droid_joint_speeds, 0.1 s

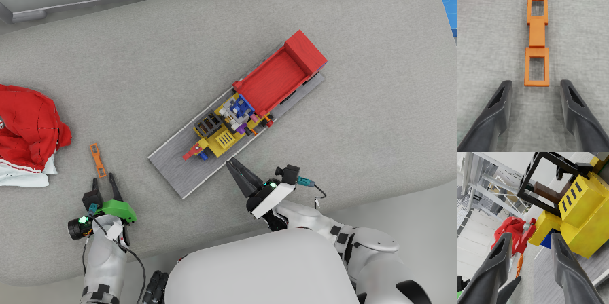R joints -20 -20 64 17 84 14 -40, 260 -26 75, 89 46 1, 24 -43 -87, 26. L joints -16 33 -37 30 -52 13 -14, 291 249 3, 89 6 -46, 8 -100 4, 32. Camera 204 9 1023, 9 -3 -100, -22 -97 1

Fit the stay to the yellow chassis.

[0.00, 0.00, 0.00, 0.00, 0.00, 0.00, 0.00, 0.35, -0.10, -0.06, -0.02, 0.16, 0.01, -0.05, -0.01, 0.26]
